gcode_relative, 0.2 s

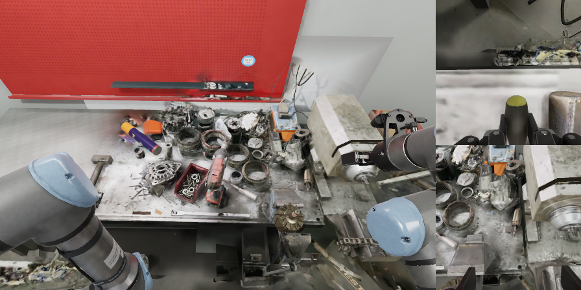R 375 -412 441, 51 -1 -86, 1 -100 1, 87. L 405 531 28, 0 0 -100, -4 100 0, 25. Camera -52 -24 959, 67 3 -74, 5 -100 1

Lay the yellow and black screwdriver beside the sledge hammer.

T1 G91 G1 X0.0 Y0.0 Z0.0 A0.0 B0.0 C0.0 S87.1
T2 G91 G1 X0.5 Y0.0 Z-1.8 A0.0 B0.0 C0.0 S0.3
